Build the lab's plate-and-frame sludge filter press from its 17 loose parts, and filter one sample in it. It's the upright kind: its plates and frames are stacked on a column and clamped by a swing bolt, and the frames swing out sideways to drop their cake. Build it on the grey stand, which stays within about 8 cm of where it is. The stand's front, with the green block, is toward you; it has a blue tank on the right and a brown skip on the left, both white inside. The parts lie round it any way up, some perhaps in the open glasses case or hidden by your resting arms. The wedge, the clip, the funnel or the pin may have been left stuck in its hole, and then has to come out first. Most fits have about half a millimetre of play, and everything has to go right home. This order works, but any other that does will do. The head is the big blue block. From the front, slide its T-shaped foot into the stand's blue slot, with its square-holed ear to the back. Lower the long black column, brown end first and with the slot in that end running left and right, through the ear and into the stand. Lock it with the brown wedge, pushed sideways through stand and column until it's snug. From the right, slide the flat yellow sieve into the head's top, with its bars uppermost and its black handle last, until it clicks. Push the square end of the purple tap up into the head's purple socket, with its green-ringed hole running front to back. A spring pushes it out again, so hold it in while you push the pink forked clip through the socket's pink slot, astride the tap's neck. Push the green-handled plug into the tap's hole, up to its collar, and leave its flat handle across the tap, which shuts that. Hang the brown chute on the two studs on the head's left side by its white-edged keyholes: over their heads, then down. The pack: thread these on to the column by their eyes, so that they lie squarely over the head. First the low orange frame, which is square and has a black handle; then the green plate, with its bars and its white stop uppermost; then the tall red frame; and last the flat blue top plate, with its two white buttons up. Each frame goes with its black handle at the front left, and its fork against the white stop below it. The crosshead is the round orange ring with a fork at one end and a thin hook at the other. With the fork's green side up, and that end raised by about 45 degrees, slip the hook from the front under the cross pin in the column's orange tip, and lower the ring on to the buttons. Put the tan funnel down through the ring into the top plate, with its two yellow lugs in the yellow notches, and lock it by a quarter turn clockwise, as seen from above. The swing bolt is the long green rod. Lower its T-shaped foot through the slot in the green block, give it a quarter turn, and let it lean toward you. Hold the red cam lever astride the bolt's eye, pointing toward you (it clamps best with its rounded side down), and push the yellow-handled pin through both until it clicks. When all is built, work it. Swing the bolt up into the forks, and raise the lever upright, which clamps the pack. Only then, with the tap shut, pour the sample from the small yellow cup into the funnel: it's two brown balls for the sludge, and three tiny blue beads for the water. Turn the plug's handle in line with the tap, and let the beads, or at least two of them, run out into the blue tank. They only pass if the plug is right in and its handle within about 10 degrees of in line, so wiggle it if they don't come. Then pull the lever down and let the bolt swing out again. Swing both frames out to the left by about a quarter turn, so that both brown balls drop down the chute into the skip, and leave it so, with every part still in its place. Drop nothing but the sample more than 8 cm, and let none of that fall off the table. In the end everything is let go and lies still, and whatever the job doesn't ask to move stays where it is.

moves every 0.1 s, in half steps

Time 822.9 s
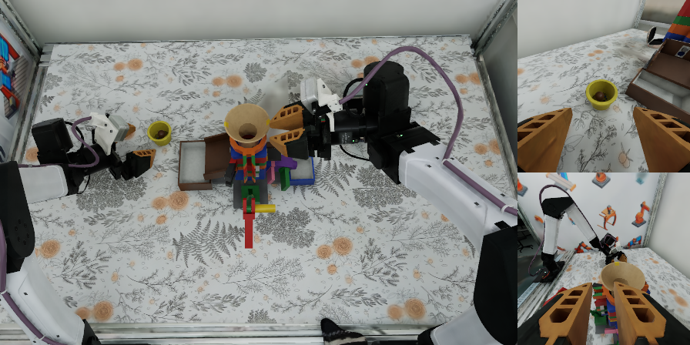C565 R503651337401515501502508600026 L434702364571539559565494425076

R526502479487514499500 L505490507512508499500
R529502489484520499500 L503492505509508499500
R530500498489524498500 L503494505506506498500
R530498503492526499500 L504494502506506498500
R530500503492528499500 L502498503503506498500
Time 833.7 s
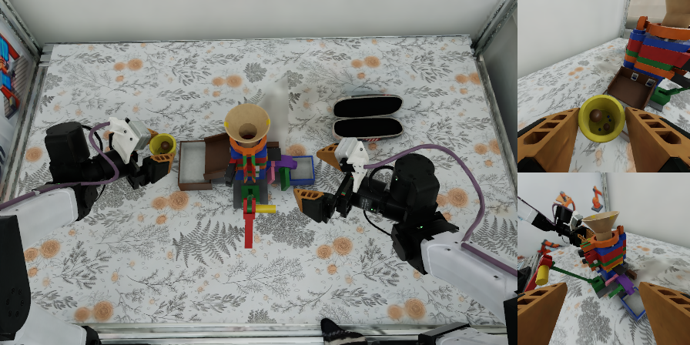C565 R519672328414521546549515586092 L451685350574536557561499421054

R490504475539494489500 L523454449507496503490
R489504474541496488500 L524458444505496504490
R490504475537496490500 L522464448502496503490
R489504474537496490500 L524464444502496503490
R490504475540494491500 L523466442501494502490
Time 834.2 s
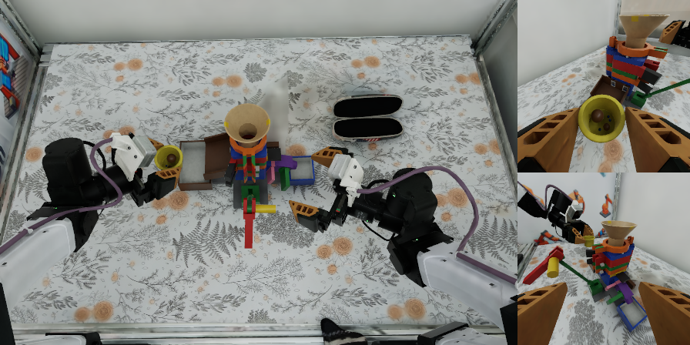C565 R517671325412516545545495589092 L457678340574534557561502420054

R490506475537496490500 L519474444500494503490
R490506475539494489500 L510482469500494503490
R490508473541496488500 L498494494498492504490
R489510471543494489500 L495506503497492502490
R488512469543494489500 L495506503497494502490
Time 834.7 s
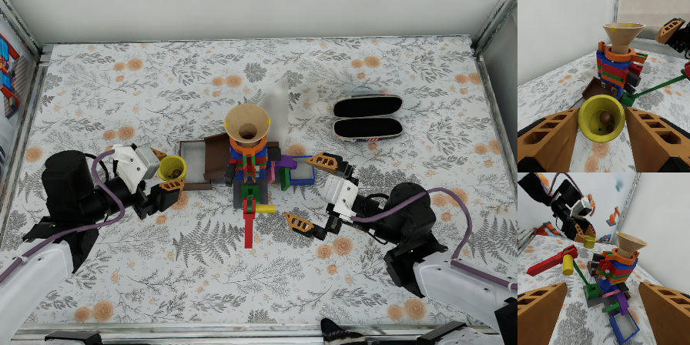C565 R514669320410509543539471587092 L459674332574534558561502421054

R487512472545494487500 L498502504
R487516472542494487500 L498500504
R487522472540496487500 L498498504
R489522471540496487500 L498496504
R489524471540496487500 L498496501
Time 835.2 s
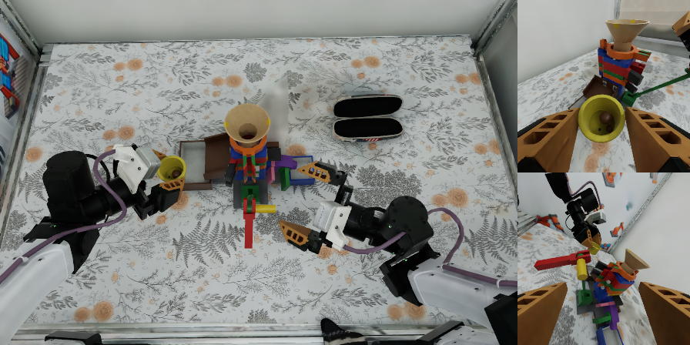C565 R511667315408502539531442576092 L459675333572536559563501422054

R490524473540496487500 L501494502
R489524471542496487500 L501494502
R487524468546496485500 L501494502
R486524466548494485500 L500494500
R487522465550494484500 L500494500
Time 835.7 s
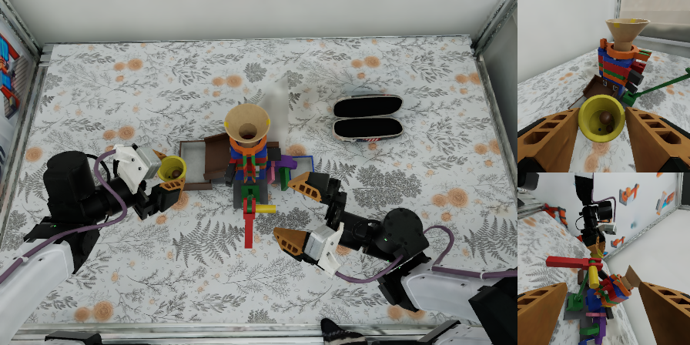C565 R507667310406497533522420556092 L459675333572536559563501422054

R487524465550494484500 L500494500
R488526462550494484500 L498496501
R485528462550492484500 L501496502
R485532462549492482500 L500498503
R487530460550492484500
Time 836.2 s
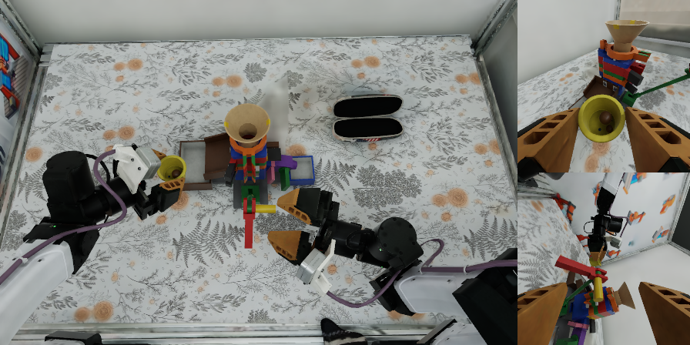C565 R504666304404494526514405527092 L459675333572536559563502422054

R487532458550490484500
R488536459547490483500
R488536462543492484500
R490534463536492484500
R493538466527492486500
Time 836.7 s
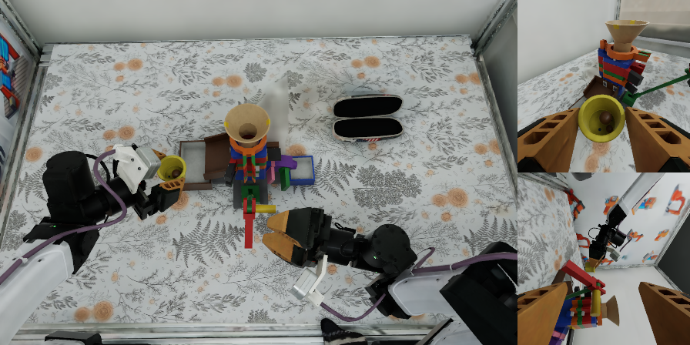C565 R501667300402493521507400499092 L459675333572536559563502422054

R495540469522492487500
R496542471520492486500
R495544469518492487500
R496540471513492488500
R499540474505494489500
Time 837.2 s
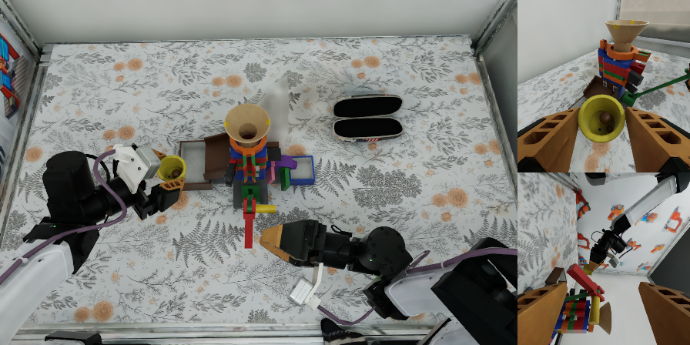C565 R499669297402494517503402482092 L459675333572536559563502422054

R502534479501494492500
R503534480497496492500
R504534482494496492500
R504534482493496493500
R502526486493496493500
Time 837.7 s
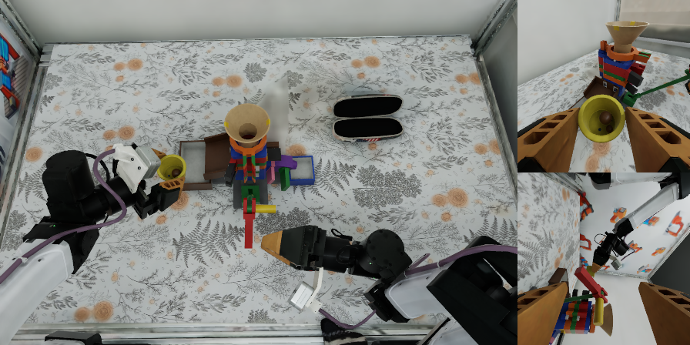C565 R499671296401495517501402481092 L459674333572535559563502422054

R500516490495496496500
R501504494
R500504497
hold
hold
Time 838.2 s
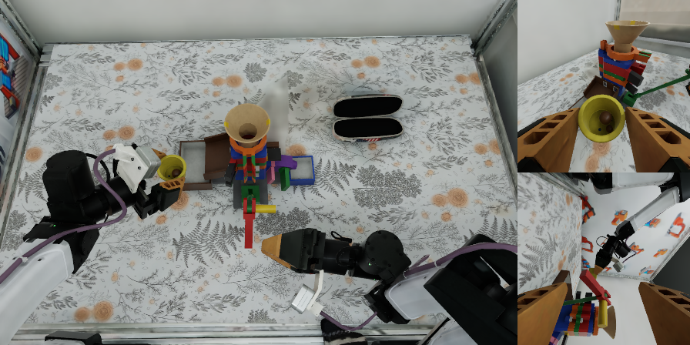C565 R499673295401497515500402482092 L459675333572536559563502422054

hold
R488500504497500500500
R477496506494500499500
R468494510493502500500
R467492519490504500500
R470494527490506500500
R481500528489508498500
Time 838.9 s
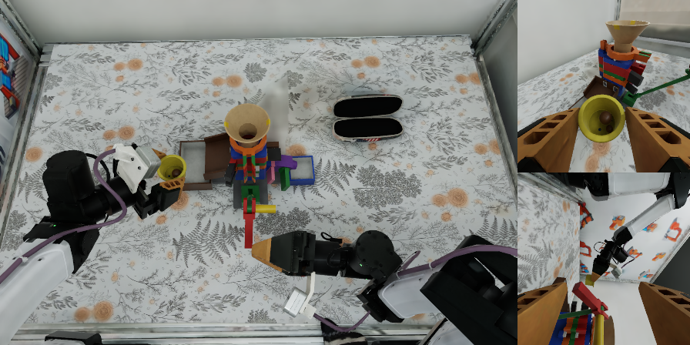C565 R495672293401496510502402482092 L459675333572536559563502422054

R481504528490510497500
R480504527490510497500
R480502524492510499500
R480500527492510499500
R480500527492510499500
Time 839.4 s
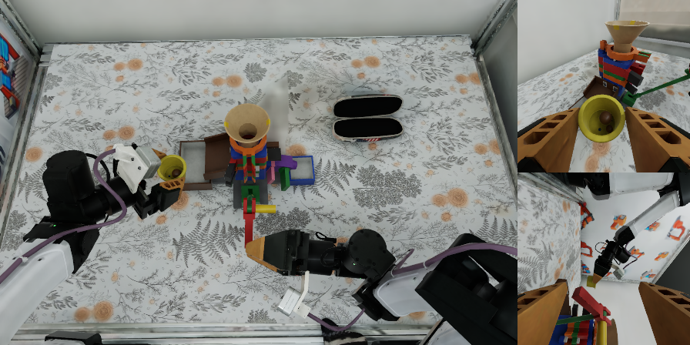C565 R493672293401497510501401484092 L459675333573535559563502422054

R480498527494508499500
R486500525494508499500
R490502524493508497500
R492500523494510499500
R492498523494510499500
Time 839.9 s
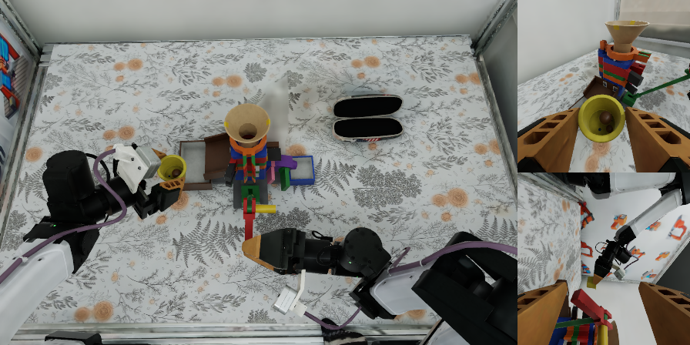C565 R491672294401497511501401485092 L459675333573535559563502422054

R492498523494508499500
R494498519494508499500
R497500512496504498500
R500502507
hold
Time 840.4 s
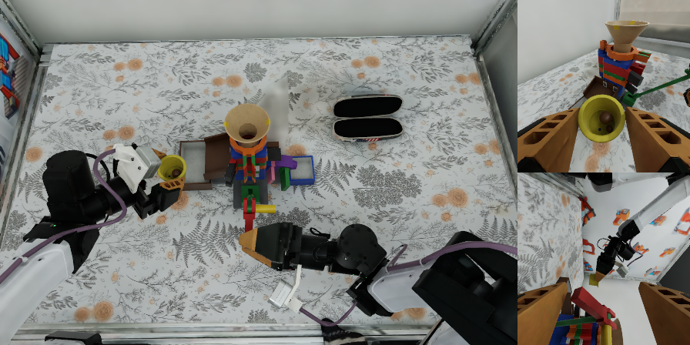C565 R490673296401499514499401487092 L459675333573535559563502422054

R501494502
R502492499
R502492499
R502492499
R502492499
R502492499
R502492499
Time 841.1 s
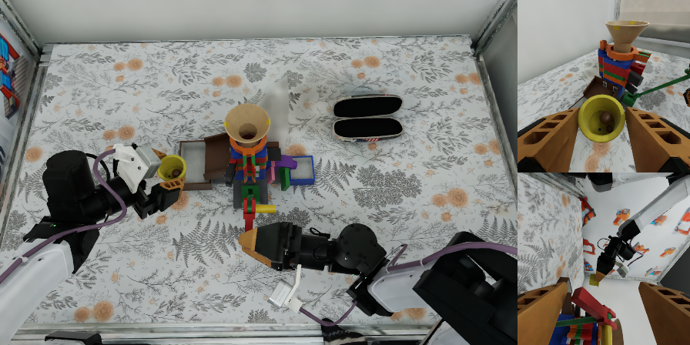C565 R490673296401500514499401488092 L459675333573535559563502422054

R502494499
hold
hold
hold
R499500498501500502460
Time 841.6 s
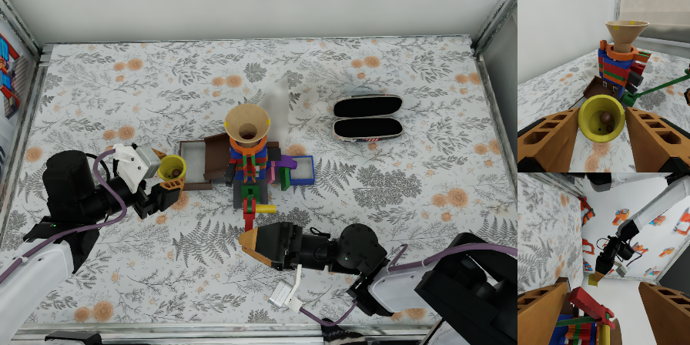C565 R490672296401499514499401487092 L459675333573535559563502422054

R499500498501500502460
R499500498501500502460
R500500500501500502460
R500500500501500502462
R500500500501500502481
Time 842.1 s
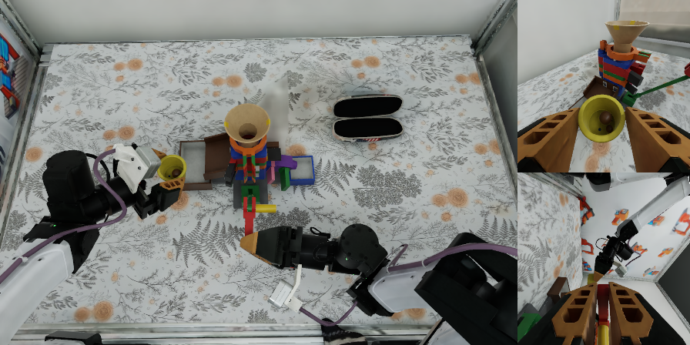C565 R490672296401498514500401486012 L459675333573535559563502422054

R500502500500500500494
R500502500500500500495
R500502500500500500495
hold
hold
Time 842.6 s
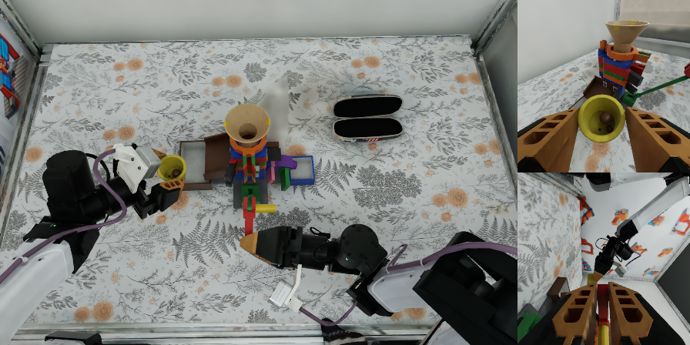C565 R490672296401498514500401486012 L459675333573535559563502422054

hold
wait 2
R503494508492496499490
R506488515484490499490
R504476527476490497490
R504468537469492498490
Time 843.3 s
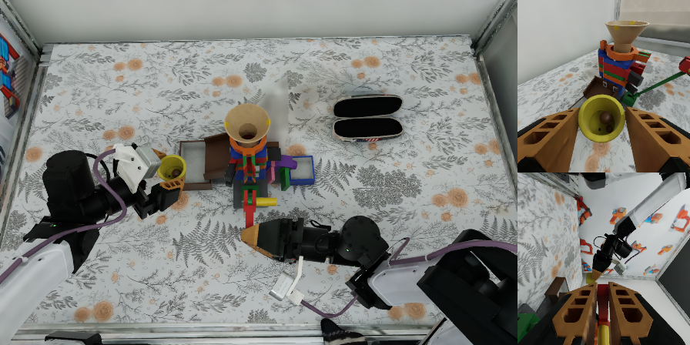C565 R491669300401497513502400491012 L459675333573535559563502422054

R501468536462492495490
R498472536459492495490
R498476536458492493490
R500478534459492495490
R503484528464492494490
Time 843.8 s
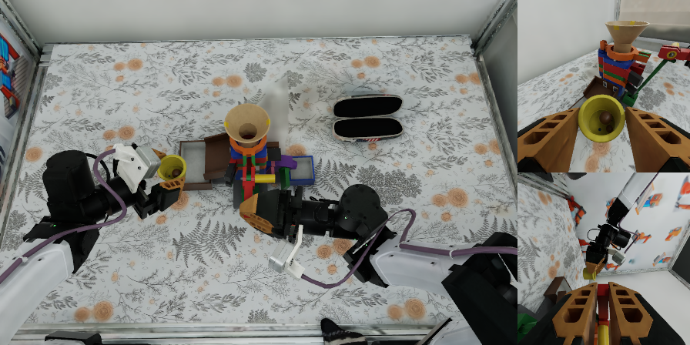C565 R490663309401499512502401511012 L459675333573535559563502422054

R503488518471492494490
R501492512477492495490
R501492509479494495490
R503492510479494495490
R504492512479496495490
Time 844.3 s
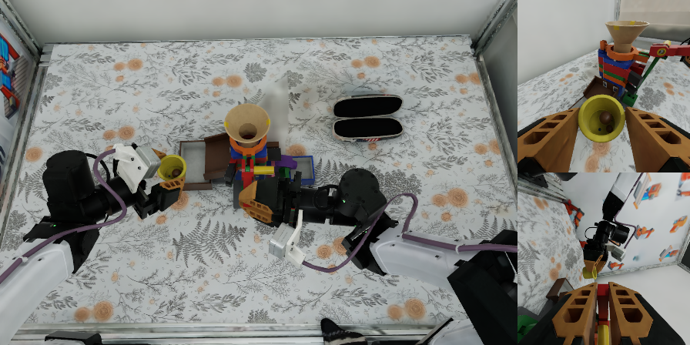C565 R490661313401501511502402521012 L459675333573535559563502422054

R504494509484496494490
R502498503487496495490
R502498499489496495490
R503498498492496496490
R503500498492496496490
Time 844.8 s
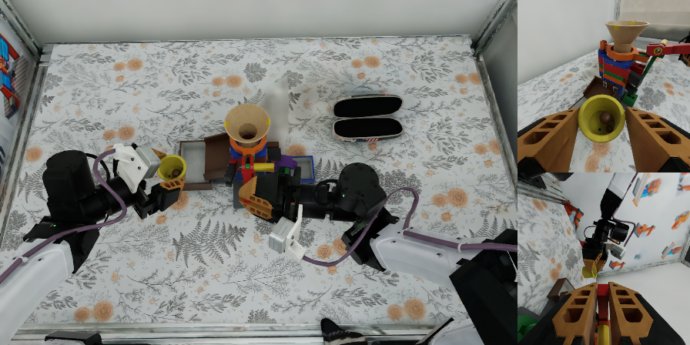C565 R490661314401501511501403524012 L459675333573535559563502422054

R503500498492496496490
R503500498493498497490
R503500498493498497490
hold
hold
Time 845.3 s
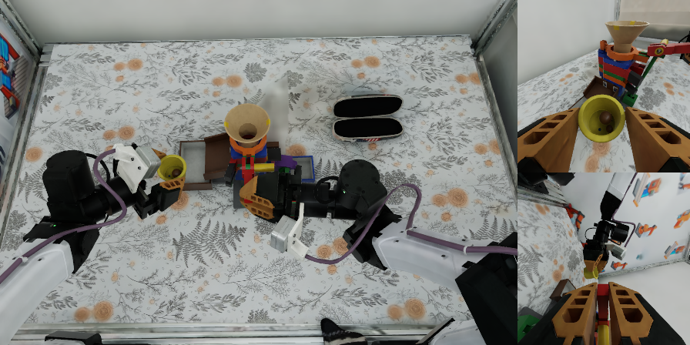C565 R490661313400503509500404527012 L459675333573535559563502422054

hold
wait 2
R502508503512500499490
R503514505523498501490
R503520510534498500490
R501524512543498501490
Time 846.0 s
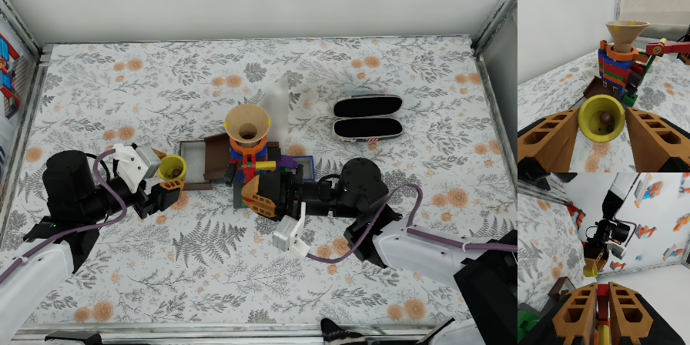C565 R491661314400503509499403523012 L459675333573535559563502422054

R498526511546498502490
R498526511546498502490
R497522507538500502490
R499522508536500502490
R497522510536500502490
